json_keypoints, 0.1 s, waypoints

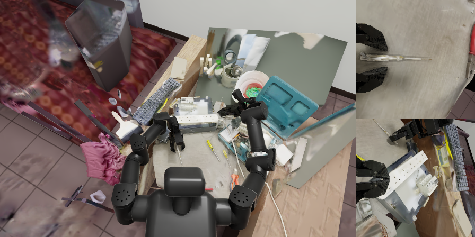R 619 -232 219, 23 67 -71, 83 -51 -21, 0. L 428 30 14, -38 -11 -92, -30 95 1, 40. Camera -94 6 1384, 49 2 -87, 3 -100 0
{"right": {"points": [591.1, -311.7, 303.9, 610.9, -226.4, 221.2, 627.5, -236.6, 217.1]}, "left": {"points": [473.3, 43.6, 124.1, 418.9, 58.5, 14.0, 436.7, 1.5, 13.7]}}

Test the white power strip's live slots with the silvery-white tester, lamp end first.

{"right": {"points": [590.8, -311.4, 303.7, 611.0, -225.7, 221.4, 627.5, -236.0, 217.2]}, "left": {"points": [474.5, 44.1, 138.7, 420.2, 58.8, 28.6, 437.9, 1.4, 28.5]}}
